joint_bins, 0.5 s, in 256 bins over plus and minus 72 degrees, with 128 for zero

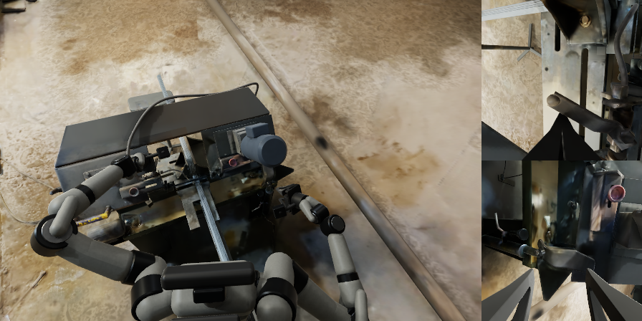R joints 46 60 56 -141 -5 -26 -53, 377 -239 722, 58 52 -62, 59 26 77, 45. L joints 34 135 52 -119 62 28 -28, 527 279 753, 47 -11 -88, -85 -30 -42, 0. Camera -110 -49 1725, 54 -3 -84, -4 -100 1

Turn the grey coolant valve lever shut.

122 117 99 127 124 154 138 127 129 130 132 125 133 132 132 0
